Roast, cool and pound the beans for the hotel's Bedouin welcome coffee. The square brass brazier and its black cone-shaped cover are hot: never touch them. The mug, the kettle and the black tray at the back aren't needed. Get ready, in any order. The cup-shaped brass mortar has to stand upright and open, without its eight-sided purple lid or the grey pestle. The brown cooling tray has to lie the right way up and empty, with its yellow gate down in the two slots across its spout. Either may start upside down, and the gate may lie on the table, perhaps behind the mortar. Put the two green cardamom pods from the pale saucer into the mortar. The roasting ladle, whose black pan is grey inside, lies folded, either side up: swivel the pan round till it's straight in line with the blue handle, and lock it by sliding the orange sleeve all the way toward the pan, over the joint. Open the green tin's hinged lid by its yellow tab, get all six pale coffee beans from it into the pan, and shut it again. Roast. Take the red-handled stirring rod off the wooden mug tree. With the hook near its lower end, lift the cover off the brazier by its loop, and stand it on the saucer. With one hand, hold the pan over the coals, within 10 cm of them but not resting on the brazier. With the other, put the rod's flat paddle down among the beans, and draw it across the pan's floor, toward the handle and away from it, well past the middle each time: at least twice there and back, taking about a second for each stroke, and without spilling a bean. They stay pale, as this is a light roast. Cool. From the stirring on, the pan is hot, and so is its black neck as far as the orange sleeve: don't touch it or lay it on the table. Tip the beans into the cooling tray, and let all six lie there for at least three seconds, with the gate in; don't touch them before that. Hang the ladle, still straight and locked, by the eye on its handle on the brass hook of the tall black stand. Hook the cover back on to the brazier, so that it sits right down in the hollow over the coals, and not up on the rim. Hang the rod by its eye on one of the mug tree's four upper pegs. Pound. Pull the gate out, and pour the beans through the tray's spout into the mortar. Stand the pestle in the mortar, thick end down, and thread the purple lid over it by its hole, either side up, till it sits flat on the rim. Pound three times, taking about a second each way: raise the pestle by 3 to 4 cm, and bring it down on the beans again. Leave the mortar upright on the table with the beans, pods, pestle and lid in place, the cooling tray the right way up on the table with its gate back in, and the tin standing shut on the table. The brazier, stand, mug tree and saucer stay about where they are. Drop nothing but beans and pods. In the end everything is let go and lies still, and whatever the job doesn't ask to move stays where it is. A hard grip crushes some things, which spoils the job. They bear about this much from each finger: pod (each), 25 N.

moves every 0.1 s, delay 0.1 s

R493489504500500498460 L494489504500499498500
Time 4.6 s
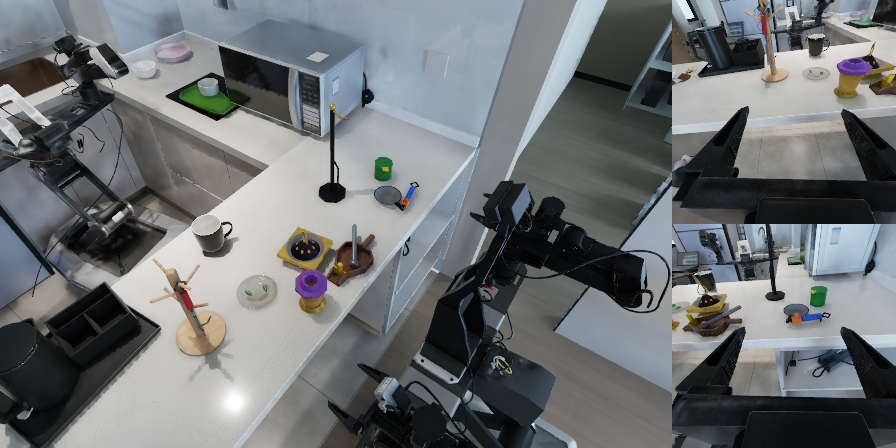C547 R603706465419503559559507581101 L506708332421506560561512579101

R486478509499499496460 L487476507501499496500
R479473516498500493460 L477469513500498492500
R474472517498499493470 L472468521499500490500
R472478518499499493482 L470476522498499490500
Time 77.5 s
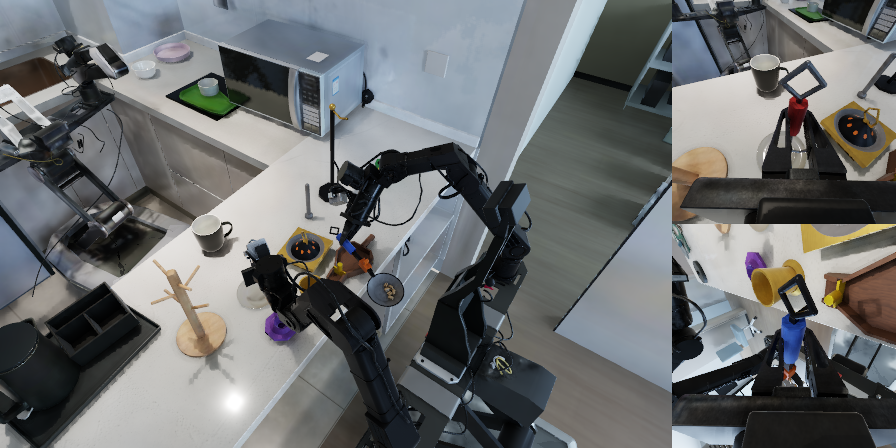C547 R505715431455571446551570549020 L449703414452522585587499549016

L498495500
L499497500
L499498500
hold
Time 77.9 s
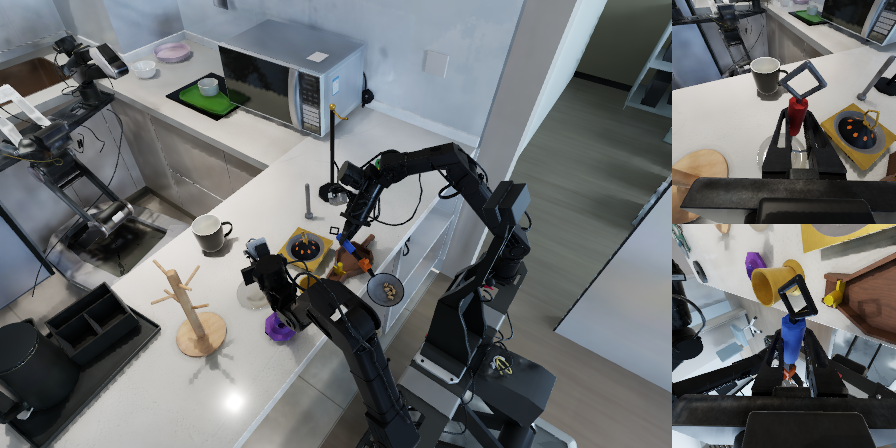C547 R505715431455571446551570549020 L448701414452521585587500549016

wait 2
L506500512
L512500524
L518501534
L519502535499501498490
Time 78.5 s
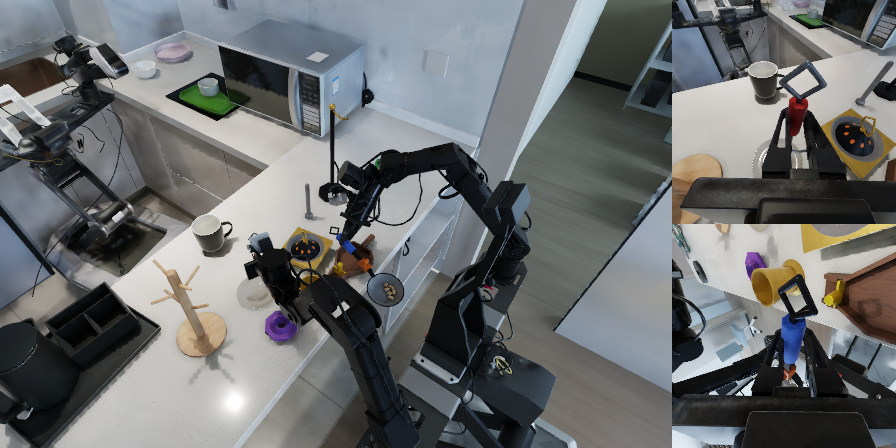C547 R505715431455571446551570549020 L451700421451520585587500550016

L518502534
L518501534
L518502534
L517503534499501498490
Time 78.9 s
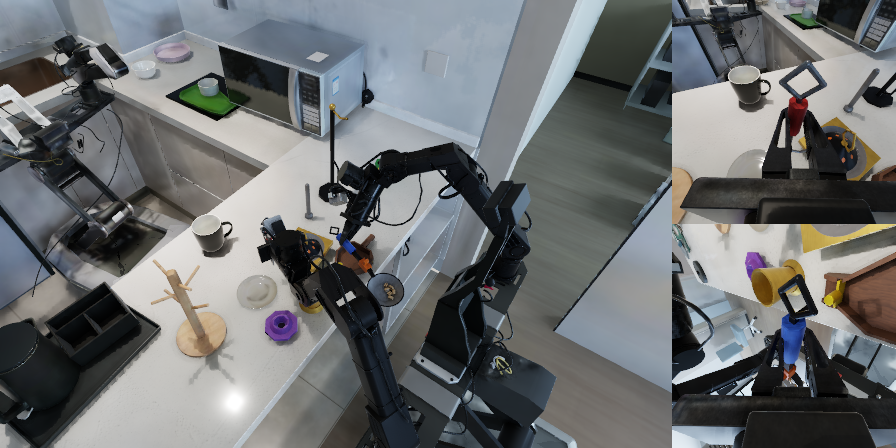C547 R505715431455571446551570549020 L457700433451520585586499550016

L519505531
L520506528
L522507521
L522507516
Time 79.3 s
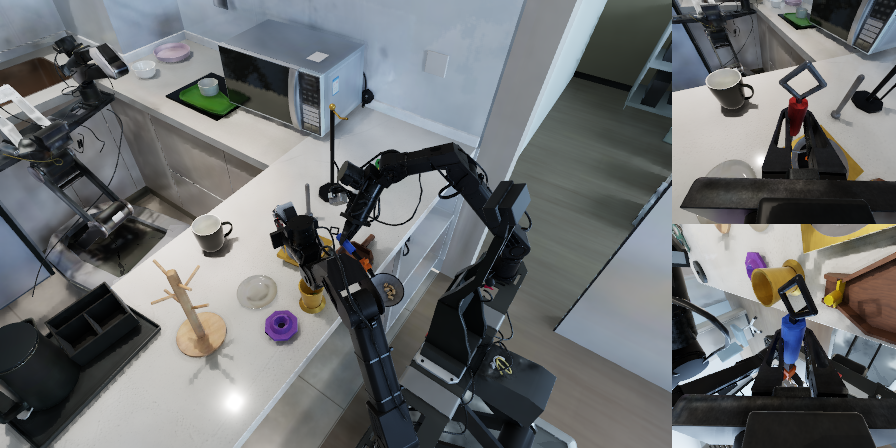C547 R505715431455571446551570549020 L464701444452521585587498550016

L521501511
L519496510
L514491507501501500490
L511487505
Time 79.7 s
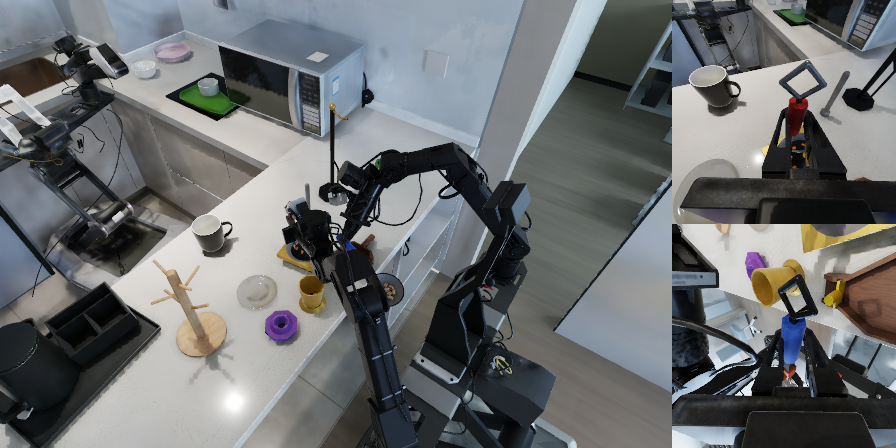C547 R505715431455571446551570549020 L471701447452522585587497549016

L505484502
L503481501
L501477499
L501474499
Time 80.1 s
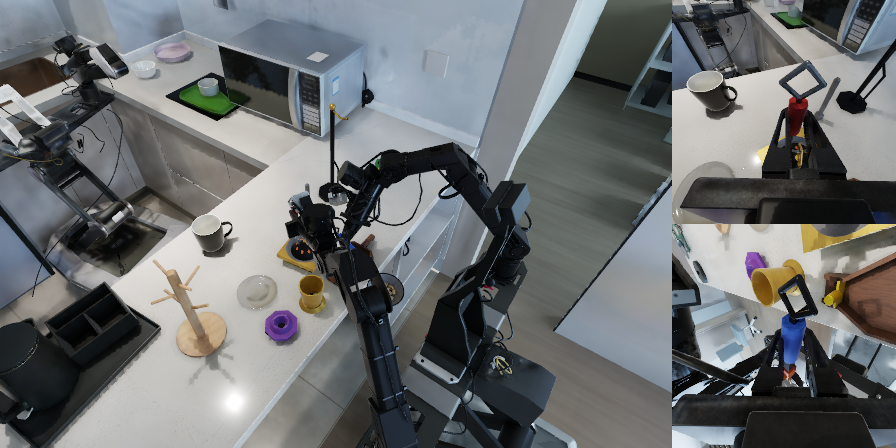C547 R505715431455571446551570549020 L472696448453523585587497549016

L496473495
L492471491
L485474483
L478477477
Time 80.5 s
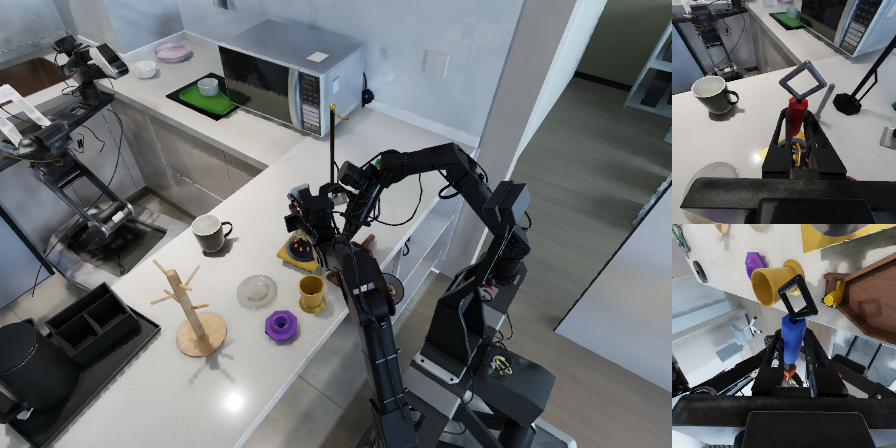C547 R505715431455571446551570549020 L471690446454523586588497548016

L473483472
L473489471
L473494471
L474496472
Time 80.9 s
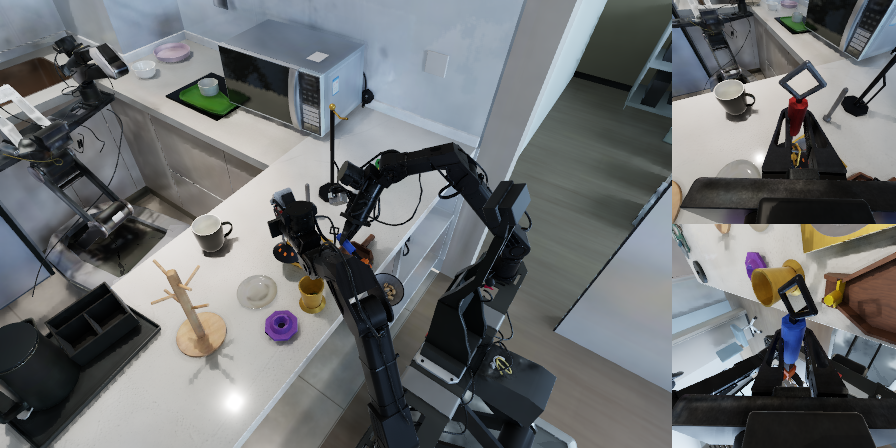C547 R505715431455571446551570549020 L461687436454523586588497548016

L475498472
L475500472
L474503473
L475507474
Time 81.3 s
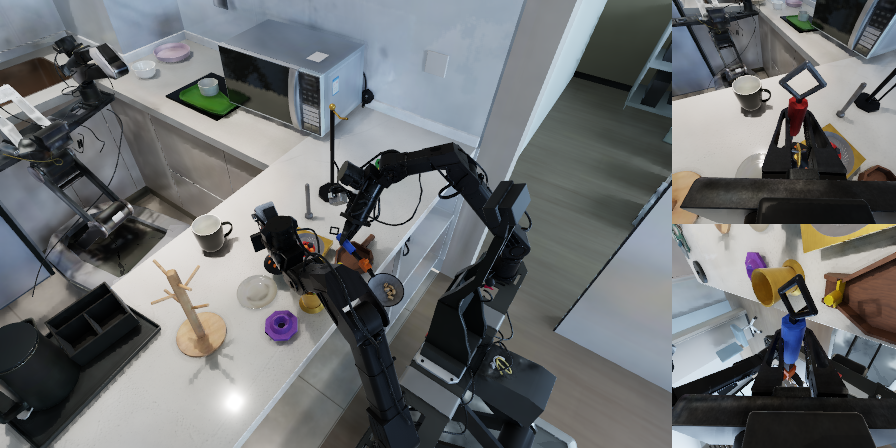C547 R505715431455571446551570549020 L452689427454523586588496548016

L484504483
L486506485
L487507486
L487509486
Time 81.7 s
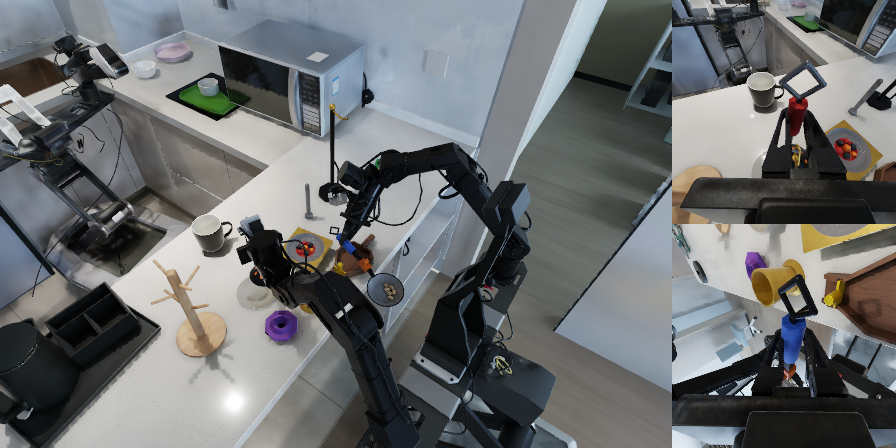C547 R505715431455571446551570549020 L446692420454522586588497548016

L489506490
L492506493
L494504494
L493504492
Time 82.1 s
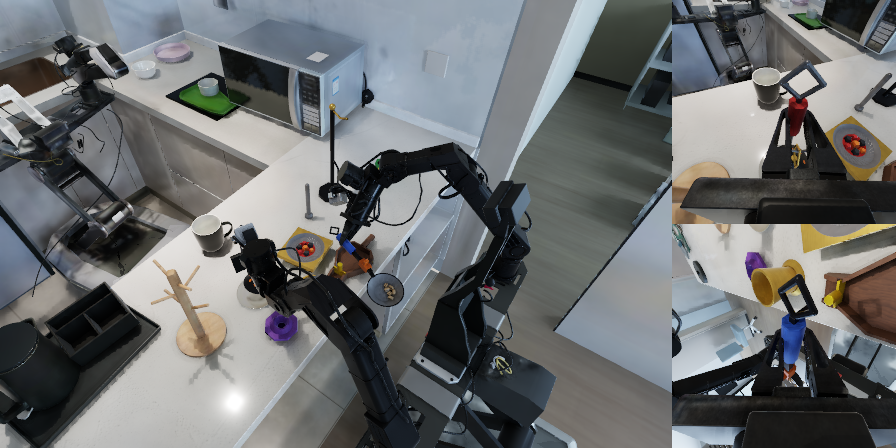C547 R505715431455571446551570549020 L443695417453522586587496549016

L494504493
L494504494
L495503495
L495503495
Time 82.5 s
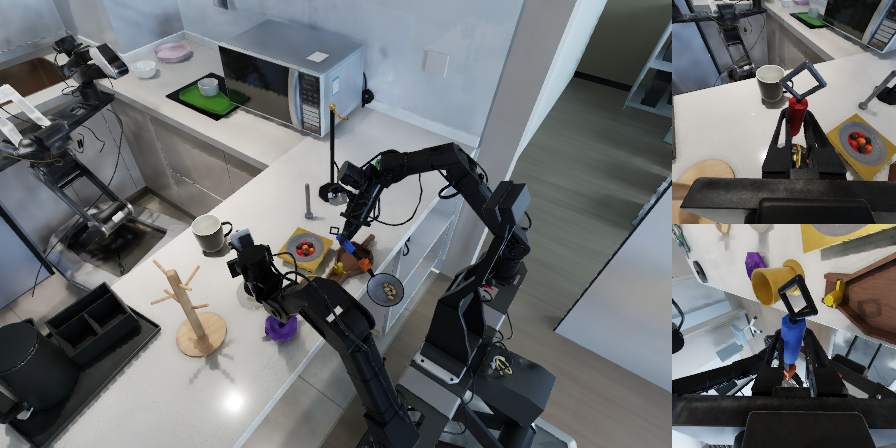C547 R505715431455571446551570549020 L441697415453522585587496549016

L496502496
L497501497
L499499498
L499498499
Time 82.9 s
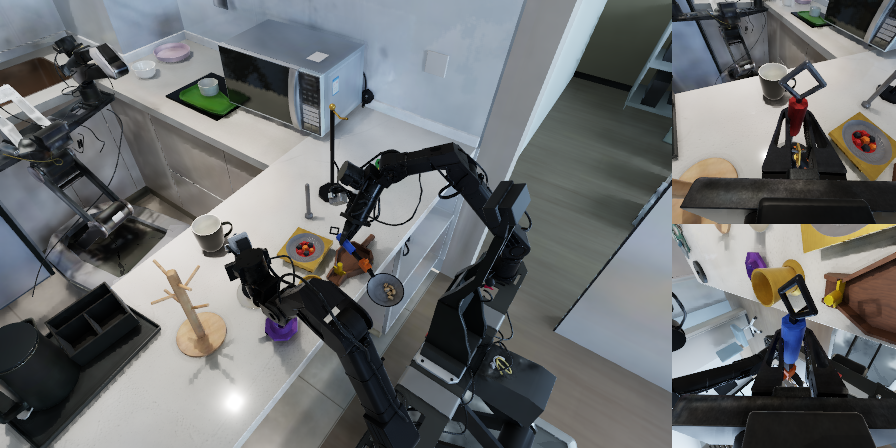C547 R505715431455571446551570549020 L440698414453522585587496549016

L499498499
L499497499
L499497499
L500498500
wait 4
R499499511499506500490 L500505500
R497497521499513501490 L500511500
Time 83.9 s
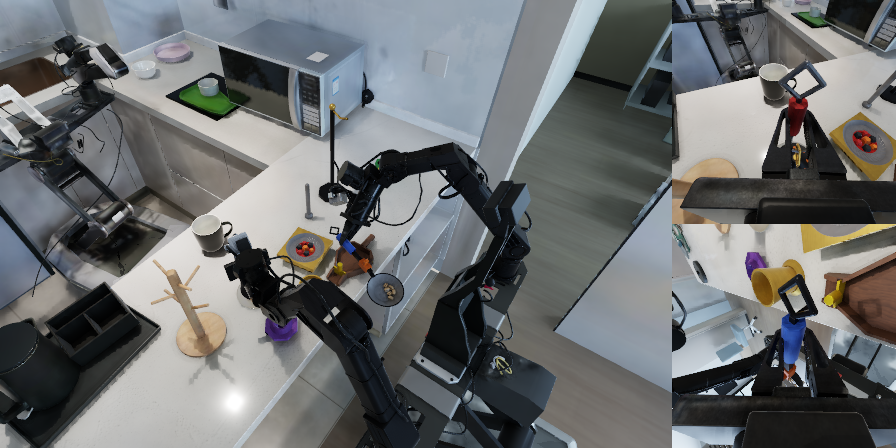C547 R505715431454571447553570548020 L440697414453521586587497549016

R497497531499518501490 L500517500
R497497535498519501490 L500520500
R497499535498520500490 L500520500
R496501535498520500490 L500520500
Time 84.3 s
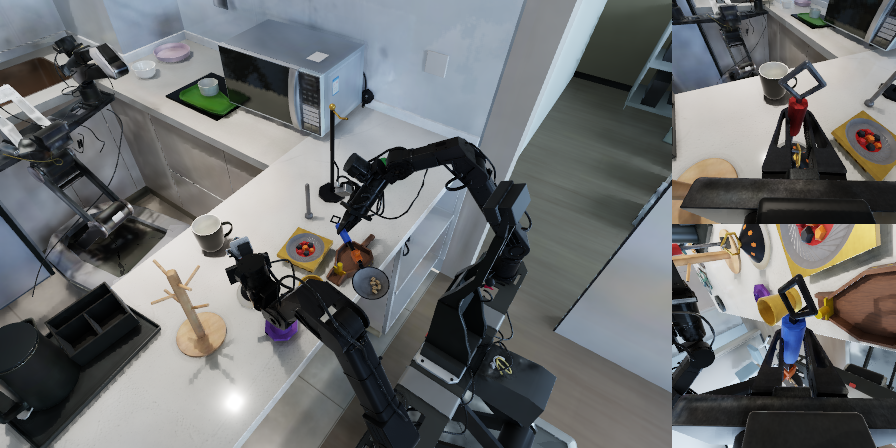C547 R503714444441569459563572531020 L440702414453521586587497549016

R496501534498520500490 L497519498
R496502535498520500490 L495519497
R496504535498520500490 L489518494
R496506535498520501490 L484516491
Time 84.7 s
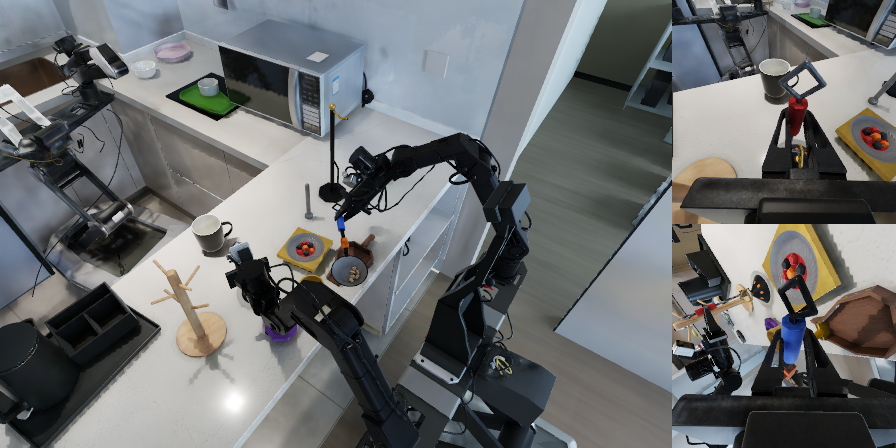C547 R501715457432569475569572509020 L438706413453520586588498548016

R496509535498520500490 L479508488
R497512535498520499490 L476500487
R497513530498517500490 L482486495499497499490
R497512525498514500490 L490474503499495499490
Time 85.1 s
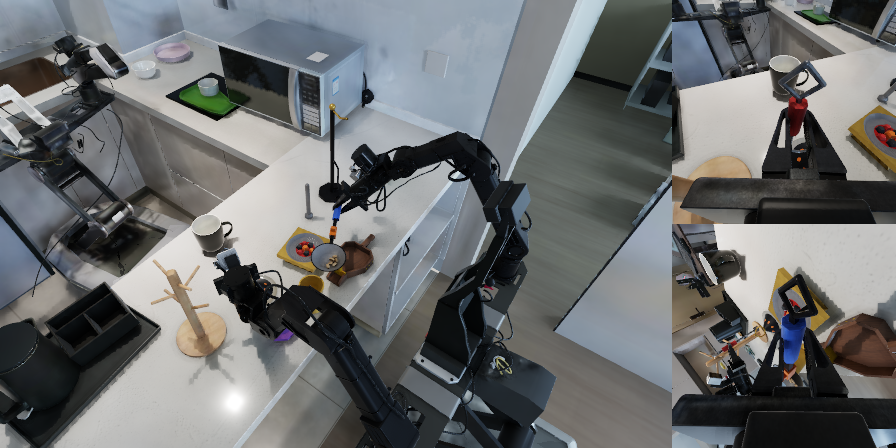C547 R499718469427568492569572489020 L430705409451521585586497550016

R498512523499513500490 L496465509500495500490
R498507516500508500490 L501471509
R497508521499511500490 L513476505500494500490
R497512529498517500490 L522481501499489498490
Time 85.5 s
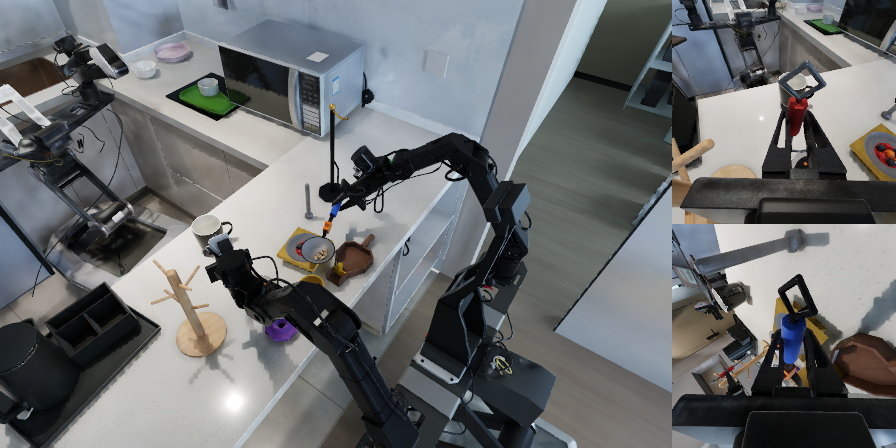C547 R499722476428569501567571477020 L428694411444520580582498558016

R497508523499512501490 L523485504500495499490
R497507519499510501490 L526486500501496500490
R496507521499512501490 L530492494500492499490
R496504516500508501490 L538494492499491499490
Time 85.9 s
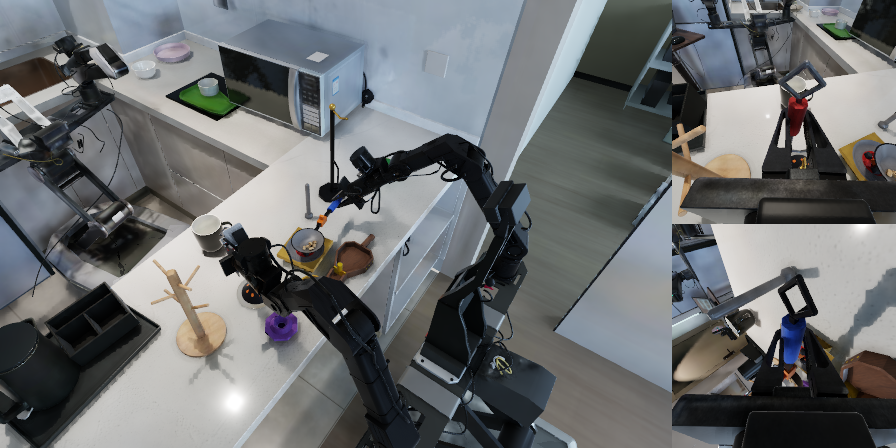C547 R498726484429569513561570464020 L437690410435522573574498567016

R498501508 L543491494500493500490
R498497503 L541492492501492500490
R498496502 L540495491500492499490
R499497502 L541497492500493499490
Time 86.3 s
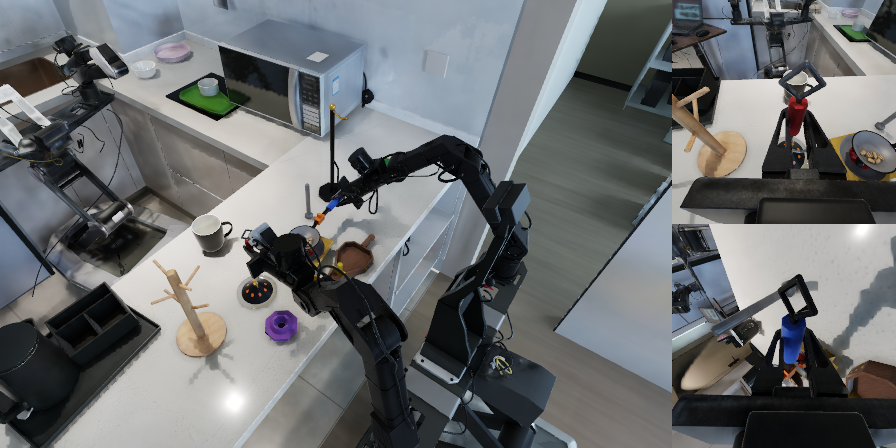C547 R498727486429569515561570463020 L451687407426521564565498576016

R499497502 L540497491500493499490
R499497502 L526500495499497499490
R499498502 L523500496499497499490
R499498502 L523502494499495499490
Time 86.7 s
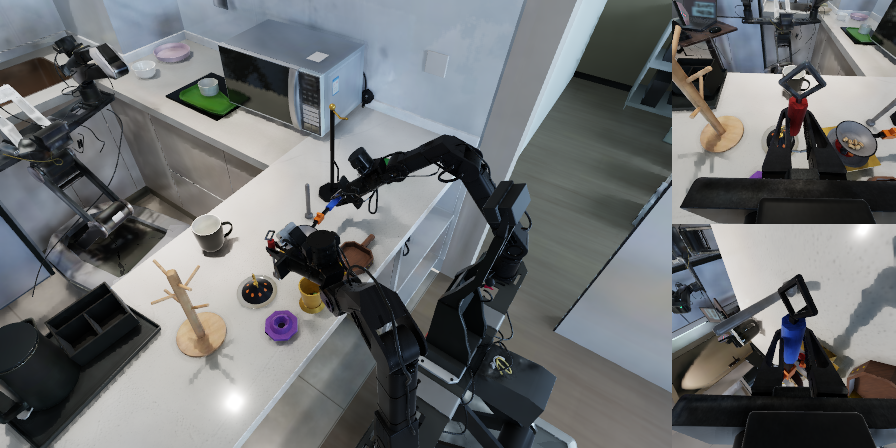C547 R498726486429569515560570463020 L462685404420520557557497582016

L526501495499496499490
L517501498
L513501498499498500490
L512503496499497500490
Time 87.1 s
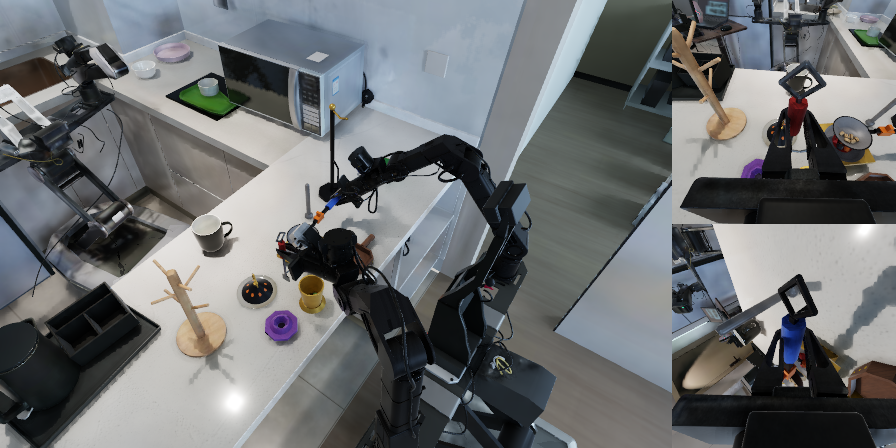C547 R497726487429569515560571463020 L469684403417520552553497585016

L514504498
L511503498499499499490
L509502498499498499490
L509503498
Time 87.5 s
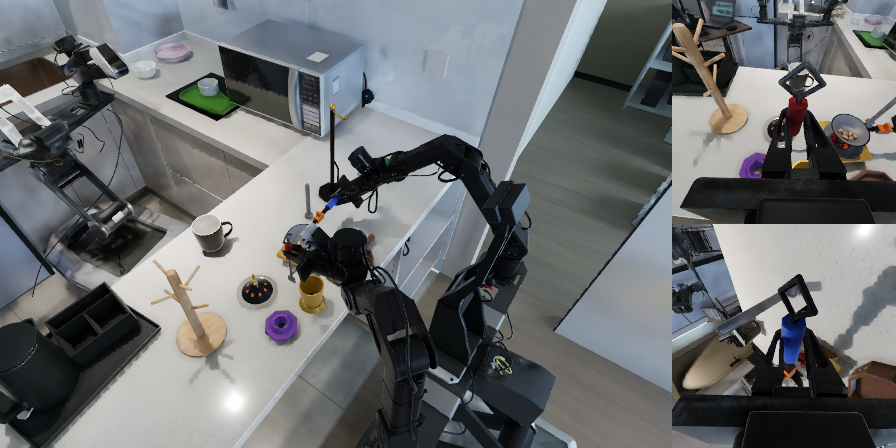C547 R497726487429569515560571463020 L473685402416520550551497586016

L509503498499499499490
L509502497499498499490
L506503498
L504503500
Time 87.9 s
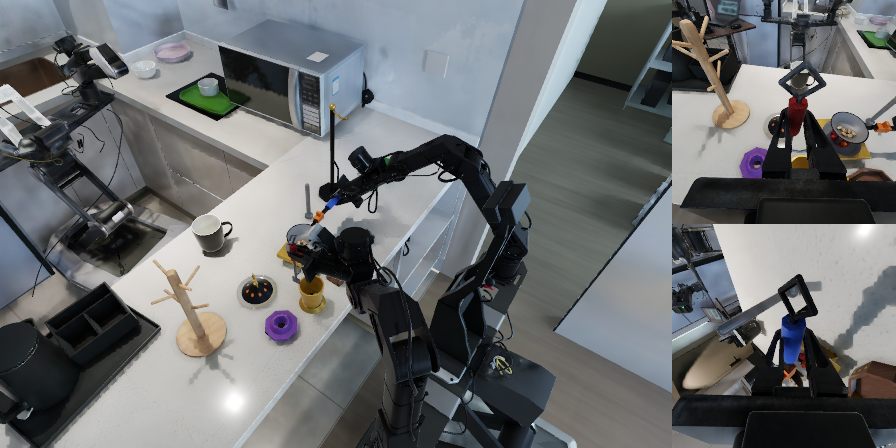C547 R497726487429569515560571463020 L475684401415521548549497587016

L501503500
L501504500
L501504500
L501504500
L501503500
L500502500
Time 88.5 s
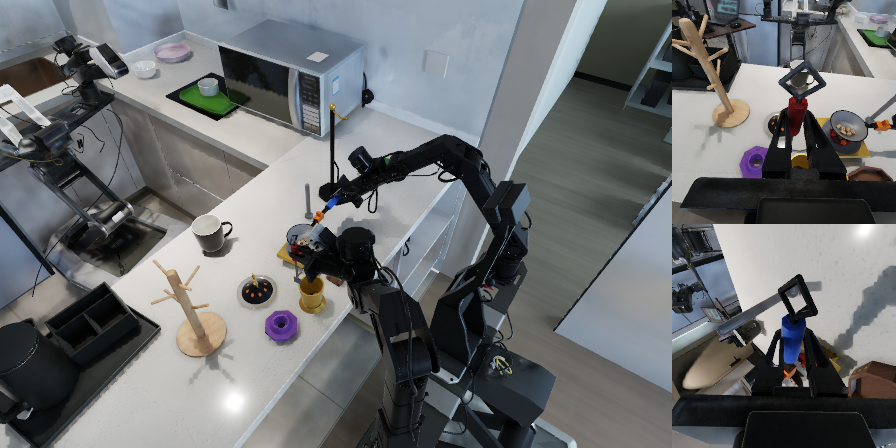C547 R497726487429569515560571463020 L476685401415521548549497587016

hold
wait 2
L498502514
L497503528
L496505537
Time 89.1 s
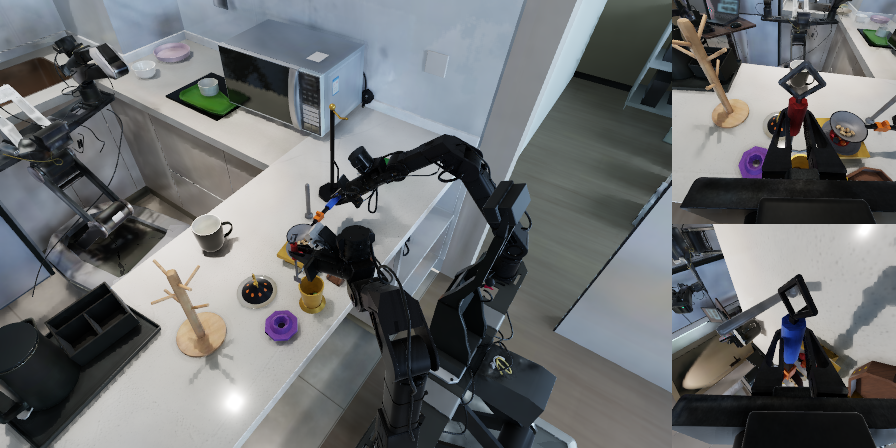C547 R497726487429569515560571463020 L475684405415521548549496587016

L496507539
L496506539
L496506540498500500490
L496506540
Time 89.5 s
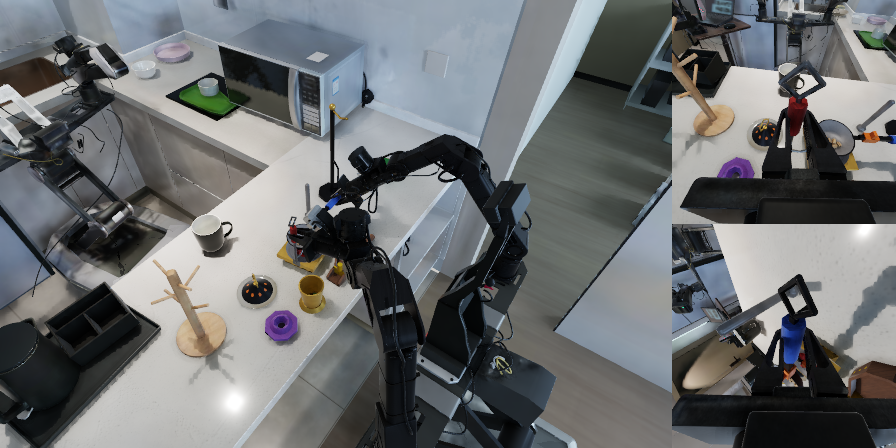C547 R497726487429569515560571463020 L473685419415521548549497587016

L496506539
L496506539
L496506539
L496509536
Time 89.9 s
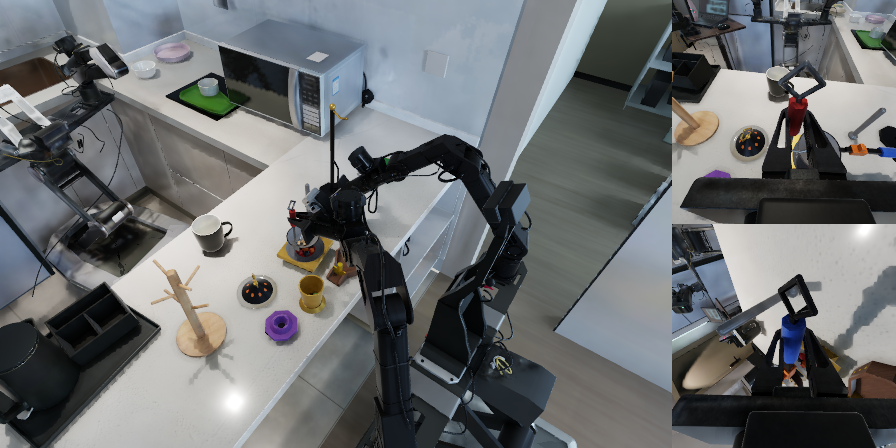C547 R497726487429569515560571463020 L472685433415521548549498587016

L497511533
L498517521
L499520511
L500520504
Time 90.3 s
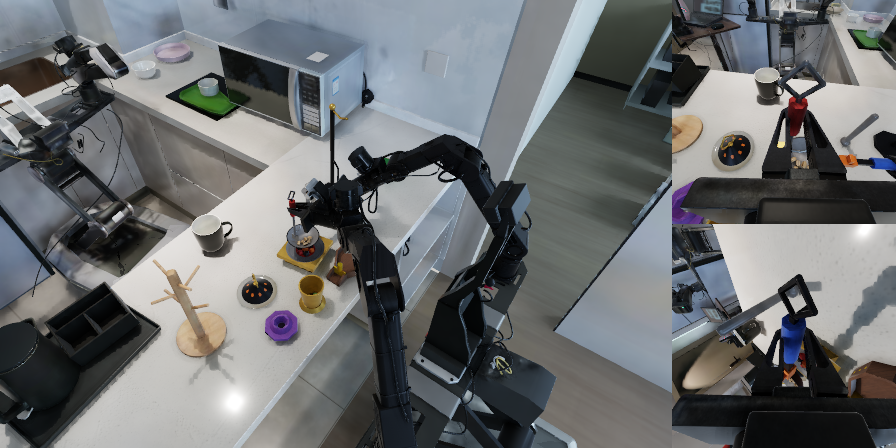C547 R497726487429569515560571463020 L471690442415521548549498587016

L501518503
L502513504
L504510506
L504508507
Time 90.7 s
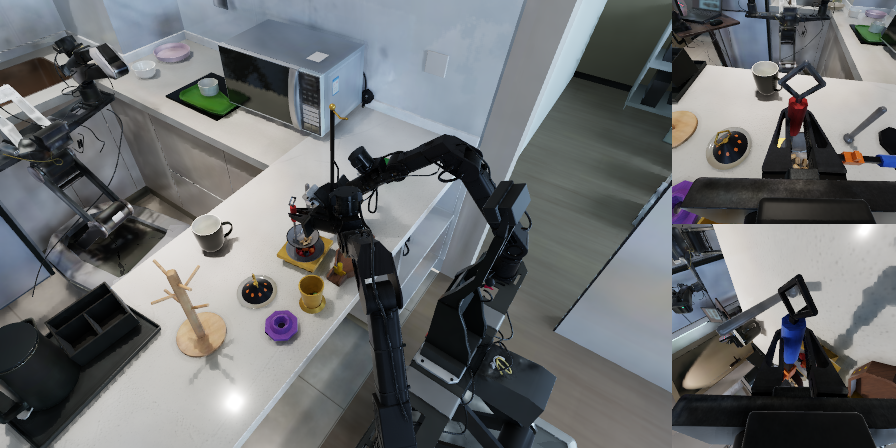C547 R497726487429569515560571463020 L471695443415522548548499587016

L504508508
L504505509
L506503510
L508501512
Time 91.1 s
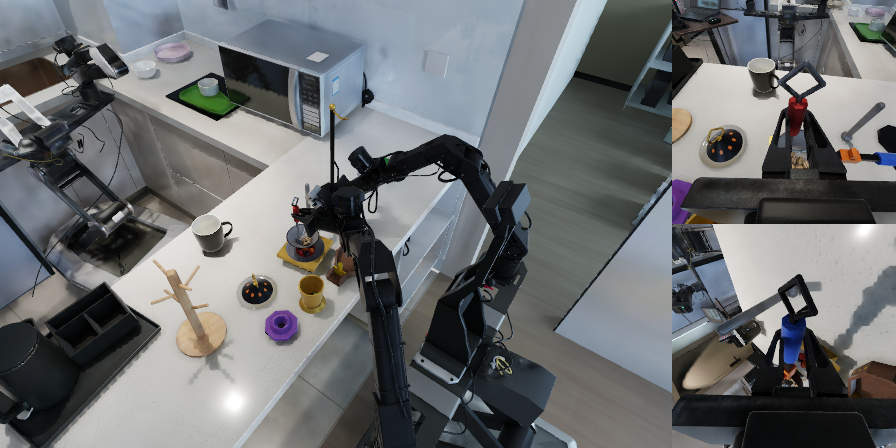C547 R497726487429569515560571463020 L473697446415522548548498587016

L508501514
L508501514
L508502514
L508502513
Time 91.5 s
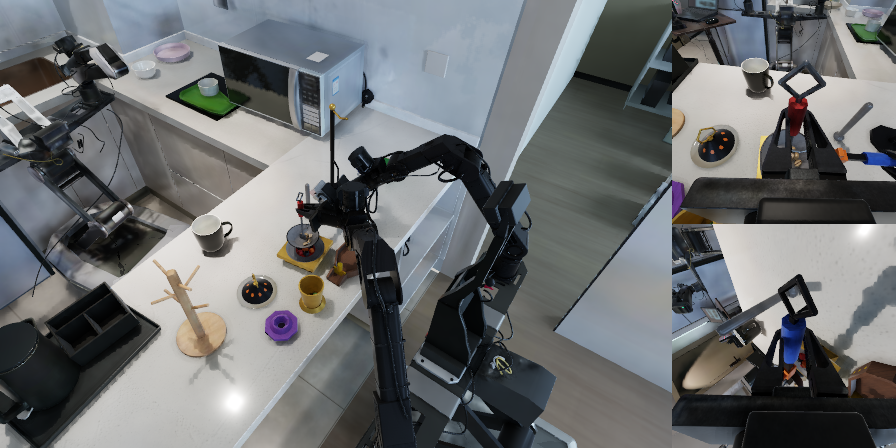C547 R497726487429569515560571463020 L476697450415522548548498587016

L507502512
L504502508
L501501504
L497500496
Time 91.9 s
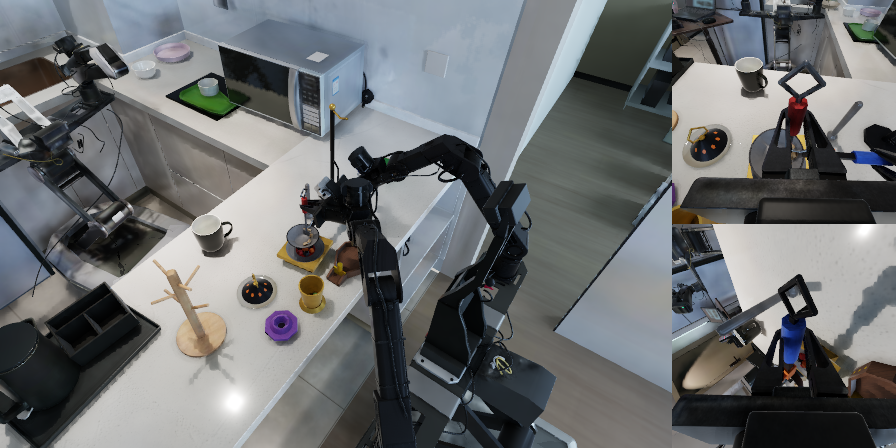C547 R497726487429569515560571463020 L478697454415522548549498587016

L494498492
L492499488
L492497487
L489497485
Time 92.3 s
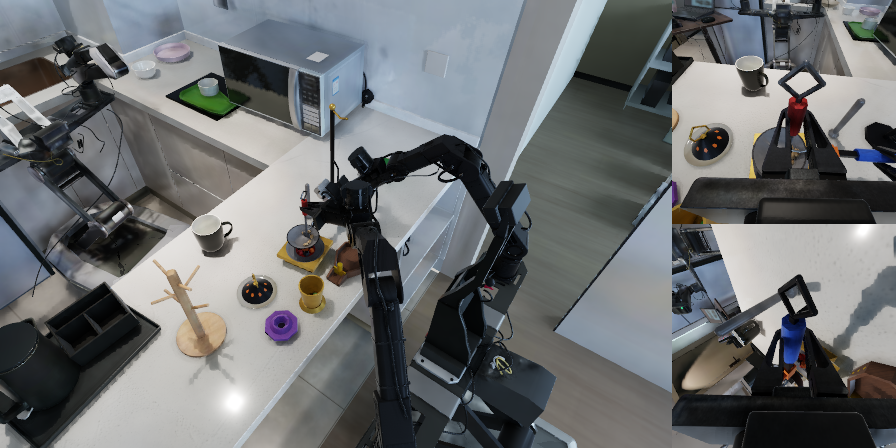C547 R498726487429569515560570462020 L477698451415522548549498587016

L489497485
L490497486
L491497487
L494497492
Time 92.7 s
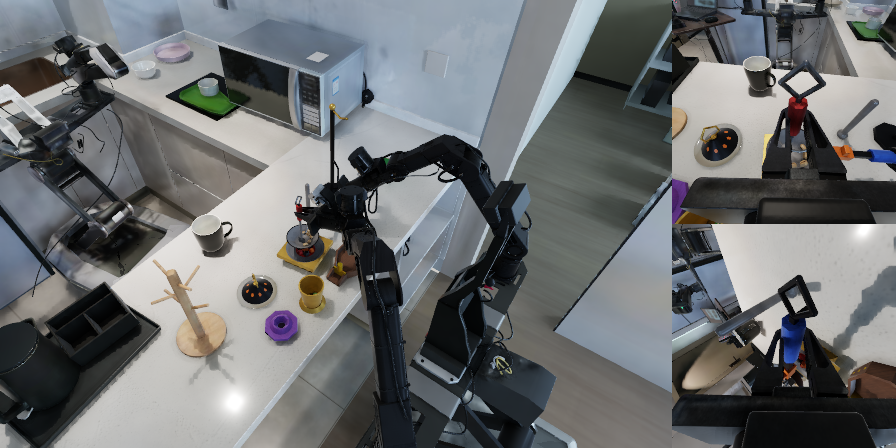C547 R497726487429569515560570462020 L474698446415522548549498587016

L497497496
L502498504
L505500508
L507500512
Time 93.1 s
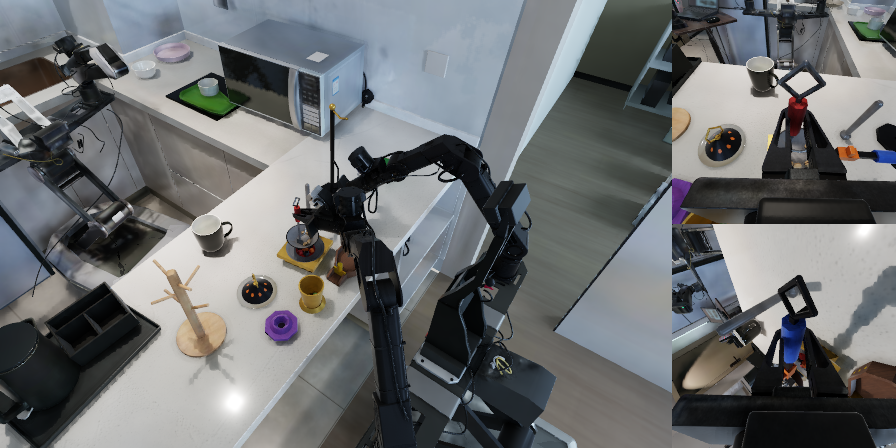C547 R497726487429569515560571463020 L473696446415521548548498587016

L508503513
L509503515
L508502514
L507502513
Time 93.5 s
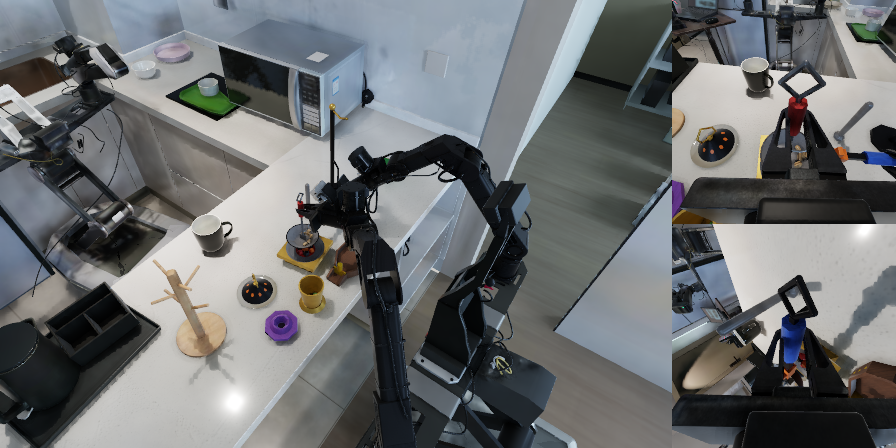C547 R497726487429569515560571463020 L476697451415522548548498587016

L507502512
L504502508
L502501504
L497500496
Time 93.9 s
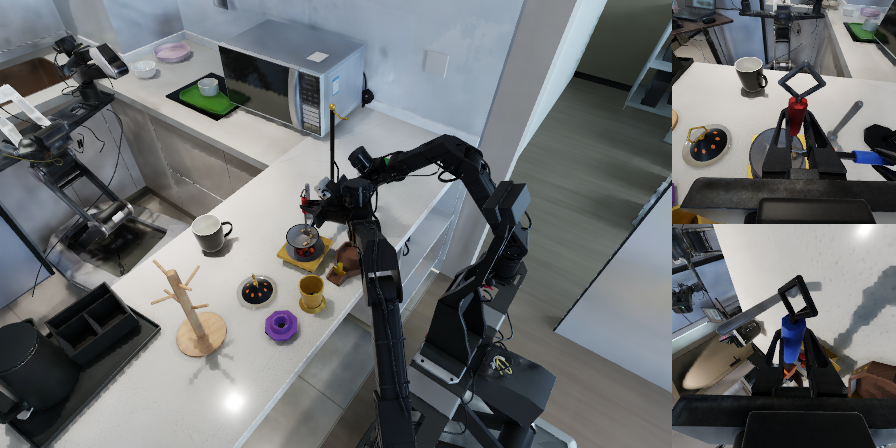C547 R497726487429569515560571463020 L478697454415522548549498587016

L494498491
L492499488
L491498487
L489498485
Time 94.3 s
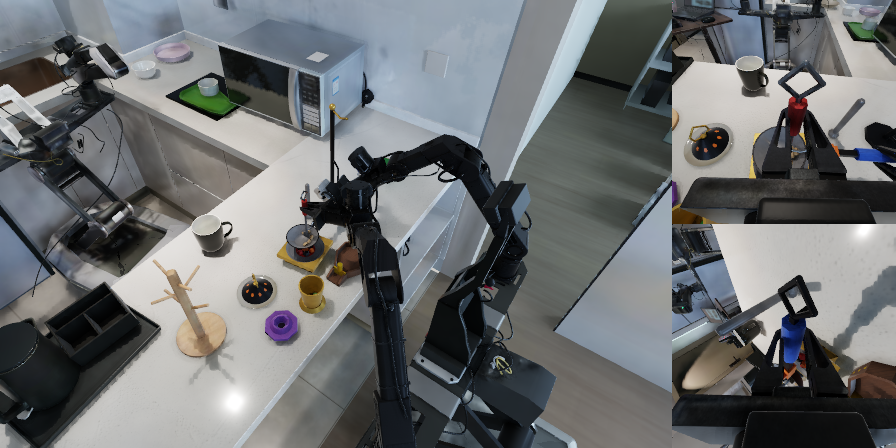C547 R498726487429569515560571462020 L477698451415522549549498587016

L489498485
L491497486
L491497488
L494497492
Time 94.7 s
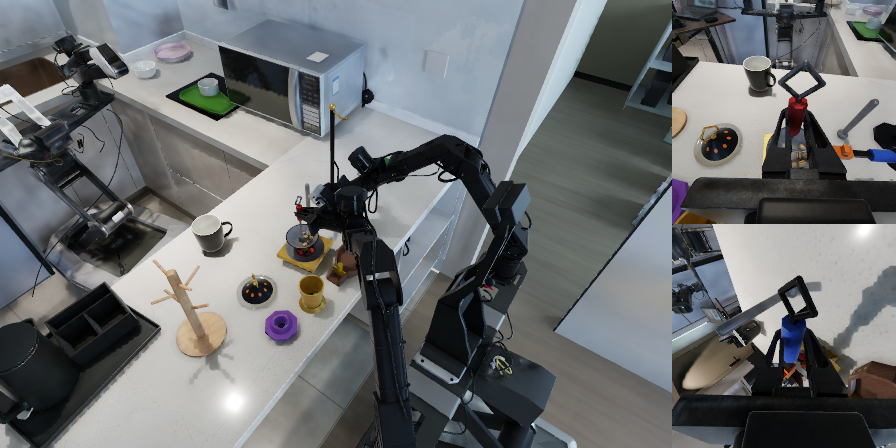C547 R497726487429569515560571463020 L474698446415522548549498587016

L497497496
L502499503
L505500508
L506500512
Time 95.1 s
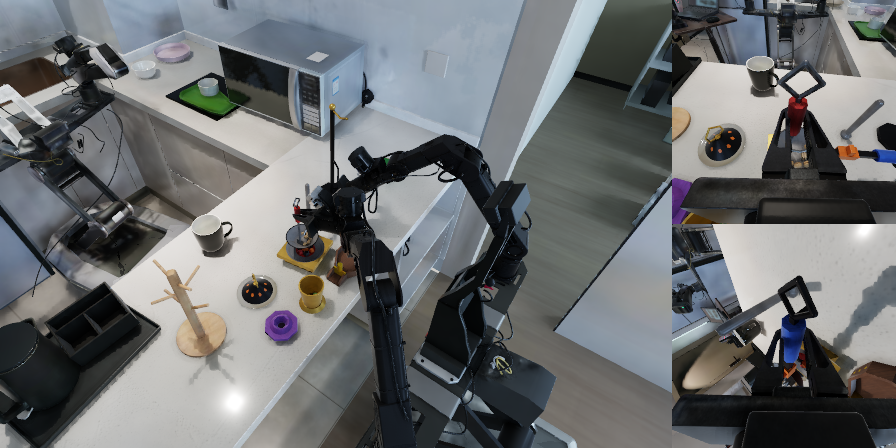C547 R497726487429569515560571463020 L473697446415522548548498587016

L508502513
L506502510
L505502508
L503501507
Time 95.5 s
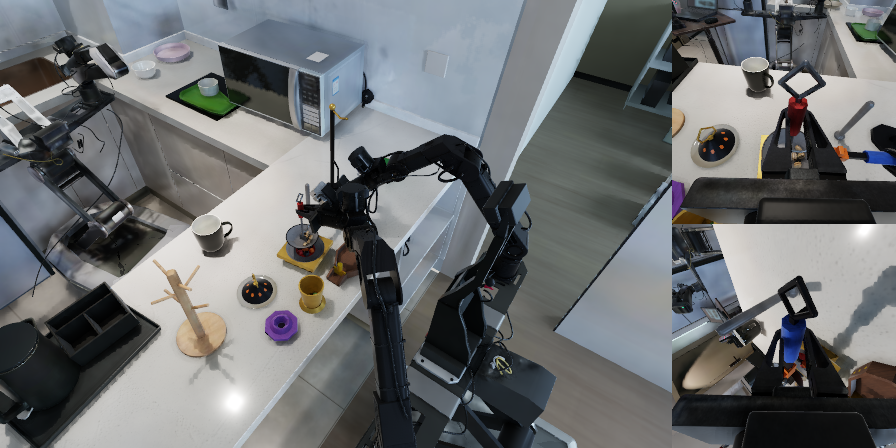C547 R497726487429569515560571463020 L475697449415522548549498587016

L505501508
L504501507
L504501507
L504501507
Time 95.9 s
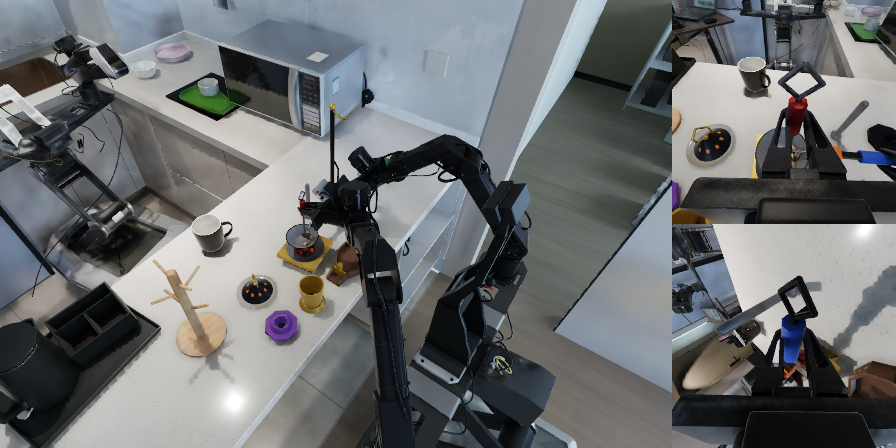C547 R497726487429569515560571463020 L477697452415522548549498587016

L504501507
L503501505
L501501502
hold
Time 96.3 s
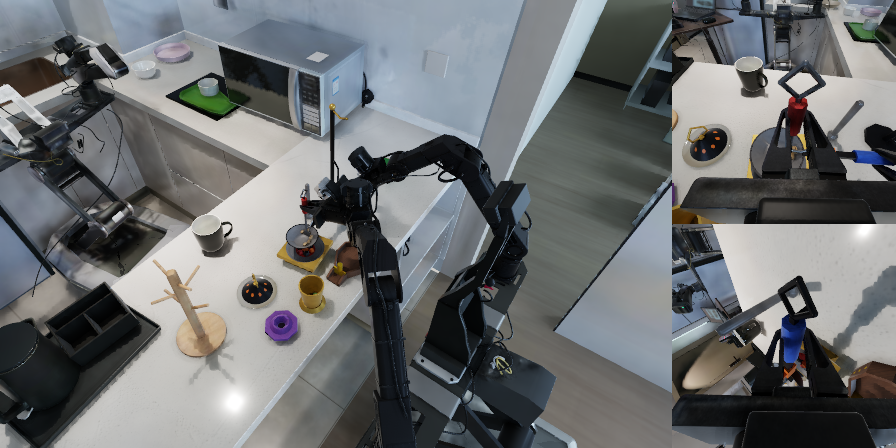C547 R497726487429569515560571463020 L478697453415522548549498587016

hold
hold
hold
hold
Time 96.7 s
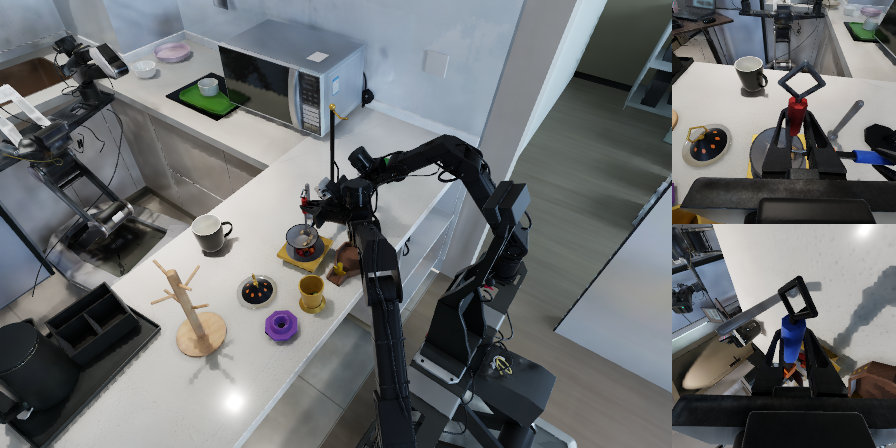C547 R497726487429569515560571463020 L478697453415522548549498587016

L498495497
L495491494
L495479493
L496467494
L498465487502502501490
